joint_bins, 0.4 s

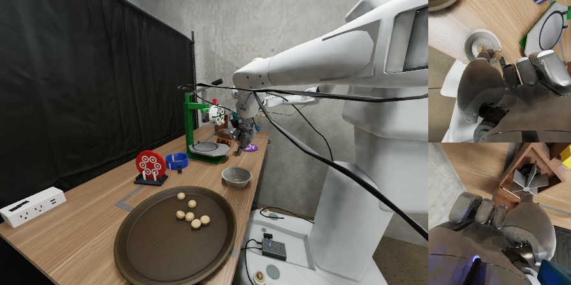R joints -69 -62 8 -92 -22 -3 15, 581 -508 134, 37 19 -91, -84 48 -25, 46, tips -24 -129 246, -21 -187 247, -3 -140 142, 17 -141 135, 35 -148 125. L joints 13 81 52 -127 73 -53 4, 398 185 136, 51 17 -85, 10 -99 -14, 16, tips -56 152 220, -57 180 223, -30 149 127, -9 151 124, 10 157 116. Camera 279 780 407, 33 -88 -34, -94 -35 -1

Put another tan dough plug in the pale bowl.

169 128 98 161 138 147 157 97 130 124 127 129 132 127 128 128 128 128 128 128 128 128 128 139 125 135 133 146 138 136 0 128 128 128 128 128 128 128 128 128 128 128 128 128 128 128
